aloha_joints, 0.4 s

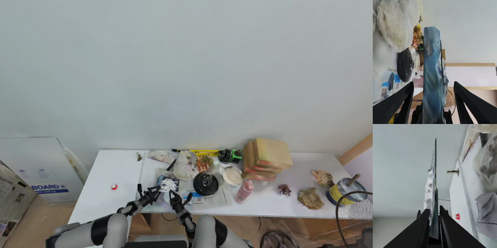R joints 11 60 -58 -136 102 -33 -17, 344 -10 160, 87 49 1, 0 1 -100, 13. L joints -14 74 -62 -124 122 -2 -36, 360 63 164, 64 -77 0, 0 1 100, 56. Camera -54 -70 1204, 69 -4 -72, -3 -100 3
[-0.251, 1.290, -1.090, -2.157, 2.129, -0.032, -0.628, 0.62, 0.191, 1.041, -1.012, -2.374, 1.778, -0.573, -0.304, 0.15]

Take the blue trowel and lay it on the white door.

[-0.251, 1.290, -1.088, -2.155, 2.129, -0.033, -0.620, 0.64, 0.185, 1.042, -1.017, -2.369, 1.776, -0.576, -0.306, 0.00]
